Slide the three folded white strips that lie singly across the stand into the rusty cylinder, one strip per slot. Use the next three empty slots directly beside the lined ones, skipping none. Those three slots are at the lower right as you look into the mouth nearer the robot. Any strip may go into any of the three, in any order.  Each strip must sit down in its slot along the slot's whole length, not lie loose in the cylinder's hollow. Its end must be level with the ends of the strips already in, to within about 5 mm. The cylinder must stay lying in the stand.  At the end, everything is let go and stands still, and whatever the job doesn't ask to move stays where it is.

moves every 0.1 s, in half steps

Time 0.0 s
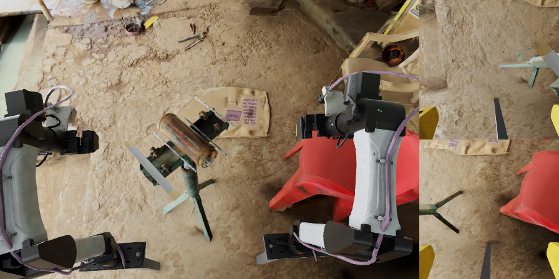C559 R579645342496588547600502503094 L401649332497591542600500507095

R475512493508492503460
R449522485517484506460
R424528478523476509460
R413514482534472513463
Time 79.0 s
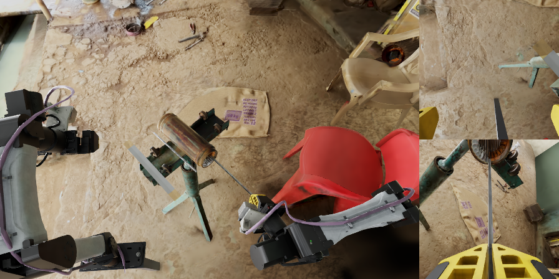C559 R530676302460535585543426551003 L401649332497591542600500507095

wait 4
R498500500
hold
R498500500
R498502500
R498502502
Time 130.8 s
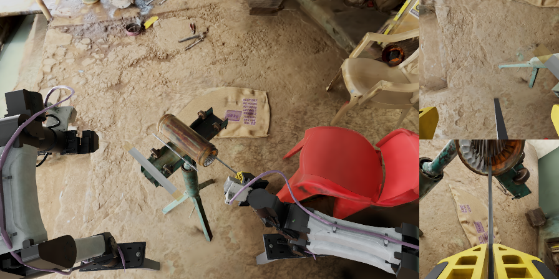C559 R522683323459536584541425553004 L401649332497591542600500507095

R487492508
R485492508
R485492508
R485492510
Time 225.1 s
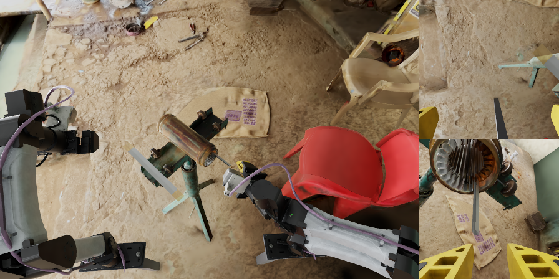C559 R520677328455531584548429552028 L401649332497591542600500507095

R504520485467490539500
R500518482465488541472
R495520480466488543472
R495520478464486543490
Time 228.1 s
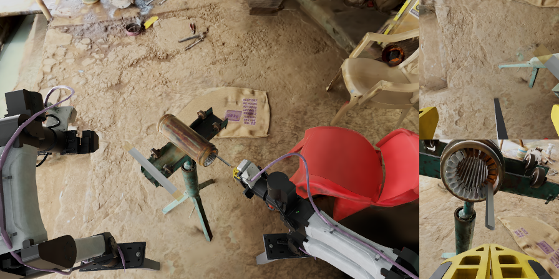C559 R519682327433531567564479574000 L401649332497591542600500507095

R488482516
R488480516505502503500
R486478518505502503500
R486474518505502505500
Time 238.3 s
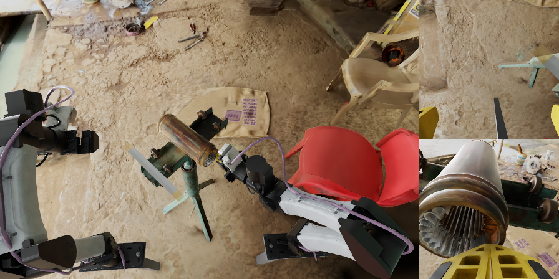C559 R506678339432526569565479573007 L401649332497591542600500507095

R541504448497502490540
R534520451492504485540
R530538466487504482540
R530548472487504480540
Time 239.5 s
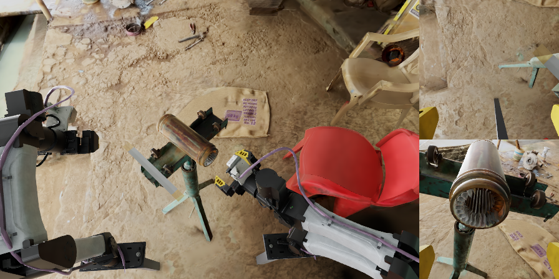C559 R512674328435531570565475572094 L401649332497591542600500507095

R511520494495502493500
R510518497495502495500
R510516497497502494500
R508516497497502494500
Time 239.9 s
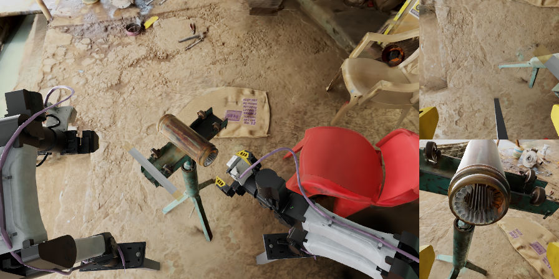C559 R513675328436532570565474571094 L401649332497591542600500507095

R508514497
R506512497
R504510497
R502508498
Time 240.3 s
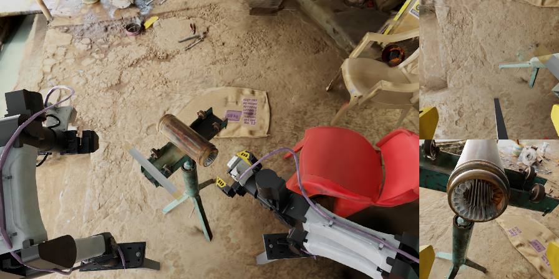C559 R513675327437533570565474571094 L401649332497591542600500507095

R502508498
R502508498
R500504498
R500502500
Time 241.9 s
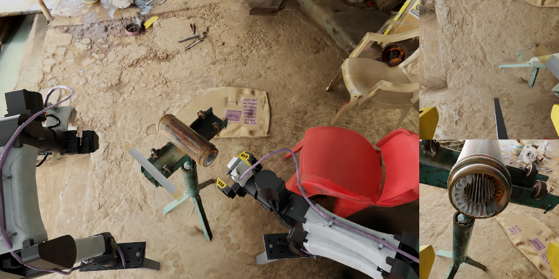C559 R513677327437534570565474571094 L401649332497591542600500507095

done
